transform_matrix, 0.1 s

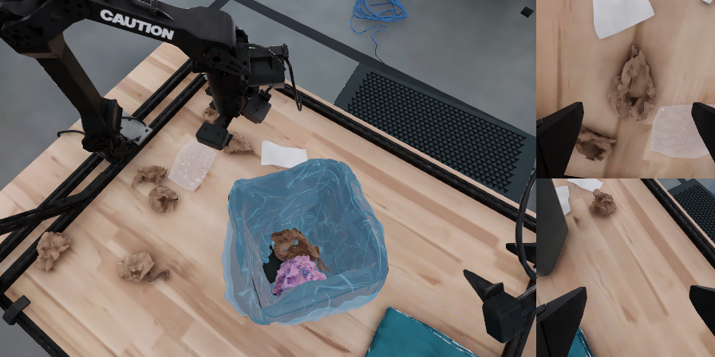R 153 -271 194, 30 60 -74, 89 -45 0, 79. L 171 239 88, 0 0 -100, -98 -19 0, 78. Camera -110 -60 710, 33 25 -91, 57 -82 -1
right matrix: 0.336 0.891 0.305 0.153 0.656 -0.454 0.603 -0.271 0.676 -0.003 -0.737 0.194; gripper: 0.079
left matrix: 0.189 -0.982 0.003 0.171 -0.982 -0.189 -0.001 0.239 0.002 -0.003 -1.000 0.088; gripper: 0.078

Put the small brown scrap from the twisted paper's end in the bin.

right matrix: 0.337 0.891 0.304 0.153 0.656 -0.453 0.603 -0.271 0.675 -0.004 -0.738 0.194
left matrix: 0.154 -0.988 0.006 0.171 -0.988 -0.153 0.004 0.238 -0.003 -0.007 -1.000 0.065; gripper: 0.080
